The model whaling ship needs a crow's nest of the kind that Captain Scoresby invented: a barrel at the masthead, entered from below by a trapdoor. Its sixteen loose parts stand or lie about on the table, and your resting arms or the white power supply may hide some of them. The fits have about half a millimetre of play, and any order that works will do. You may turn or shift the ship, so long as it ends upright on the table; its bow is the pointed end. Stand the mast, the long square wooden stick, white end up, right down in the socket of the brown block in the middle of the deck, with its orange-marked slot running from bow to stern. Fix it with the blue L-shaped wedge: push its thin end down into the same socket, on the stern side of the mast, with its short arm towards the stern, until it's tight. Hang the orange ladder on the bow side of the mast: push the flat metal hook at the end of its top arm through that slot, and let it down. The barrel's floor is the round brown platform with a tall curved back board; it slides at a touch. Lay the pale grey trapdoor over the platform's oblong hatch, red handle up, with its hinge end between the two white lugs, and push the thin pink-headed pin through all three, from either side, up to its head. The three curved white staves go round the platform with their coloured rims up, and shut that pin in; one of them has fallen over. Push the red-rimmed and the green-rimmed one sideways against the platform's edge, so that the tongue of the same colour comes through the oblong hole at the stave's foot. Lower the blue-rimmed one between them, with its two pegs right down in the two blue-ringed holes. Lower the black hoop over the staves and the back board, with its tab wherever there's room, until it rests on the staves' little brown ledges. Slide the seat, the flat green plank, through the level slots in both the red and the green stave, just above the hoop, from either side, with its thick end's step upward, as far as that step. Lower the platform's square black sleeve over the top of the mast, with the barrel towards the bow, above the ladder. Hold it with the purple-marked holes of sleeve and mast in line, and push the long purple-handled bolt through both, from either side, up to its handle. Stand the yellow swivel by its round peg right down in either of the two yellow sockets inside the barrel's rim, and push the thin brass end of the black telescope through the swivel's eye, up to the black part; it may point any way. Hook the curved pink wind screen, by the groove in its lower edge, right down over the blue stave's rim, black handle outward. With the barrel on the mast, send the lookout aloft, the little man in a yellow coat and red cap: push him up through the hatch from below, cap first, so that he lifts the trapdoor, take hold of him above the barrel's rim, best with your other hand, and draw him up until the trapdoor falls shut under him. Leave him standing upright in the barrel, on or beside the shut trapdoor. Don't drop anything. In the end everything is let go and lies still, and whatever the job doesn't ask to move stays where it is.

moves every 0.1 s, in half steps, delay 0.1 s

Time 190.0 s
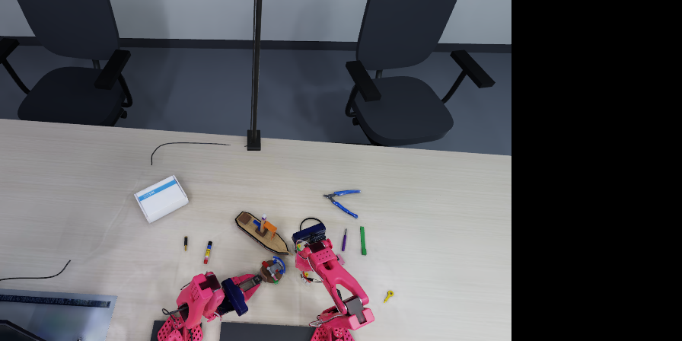C556 R538710313500600503400500505003 L505717308576543548553500415019

R497522496
R497514494
R497508496
R499506496
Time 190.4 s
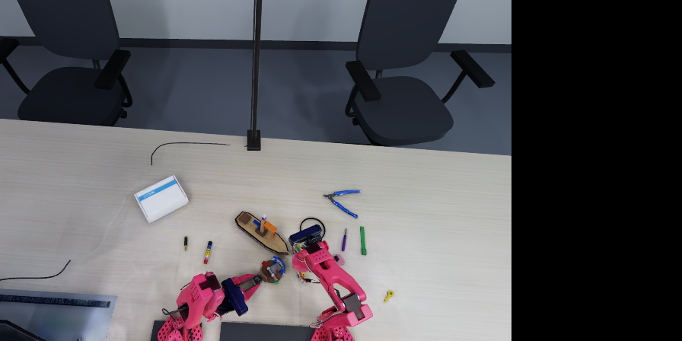C556 R538713313500600502400500505003 L505717308576543548553500415019

hold
R498502498
R497502496
R498502498
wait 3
R500502498498498500514
R500502498498498500508
R500500500500500500505
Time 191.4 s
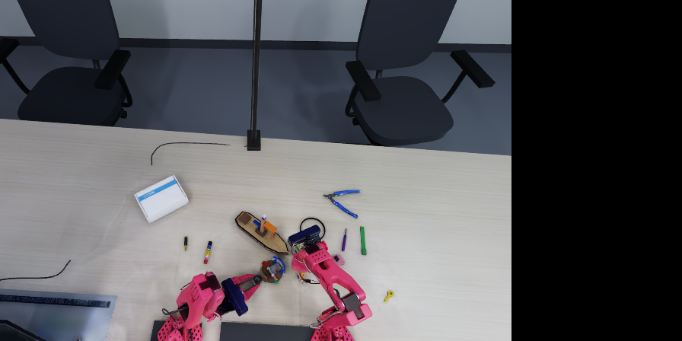C556 R538714312501600501400501503011 L505717308576543548553500415019

hold
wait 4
R498494502
R496488503502504502500
R496478501
